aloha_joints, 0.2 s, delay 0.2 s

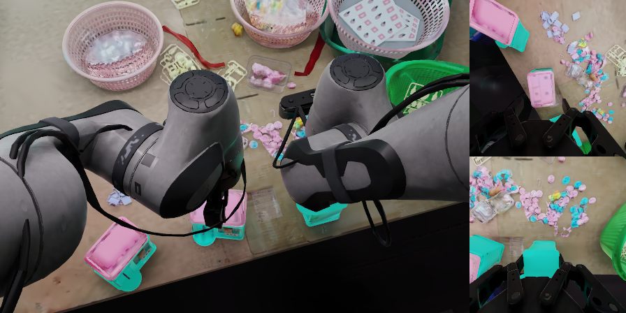R joints -12 -4 20 -159 4 156 3, 382 -254 85, 1 0 -100, 1 -100 0, 74. L joints 2 12 -46 -133 9 143 -116, 369 -69 129, -2 -6 -100, 90 -43 1, 88. Camera 67 -2 955, 41 -12 -90, -27 -96 0
[0.037, 0.211, -0.807, -2.325, 0.154, 2.492, -2.018, 1.00, -0.213, -0.078, 0.355, -2.783, 0.069, 2.714, 0.059, 0.84]

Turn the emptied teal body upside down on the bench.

[-0.046, 0.274, -0.718, -2.314, 0.290, 2.499, -2.199, 1.00, -0.220, -0.061, 0.357, -2.771, 0.059, 2.712, 0.066, 0.38]
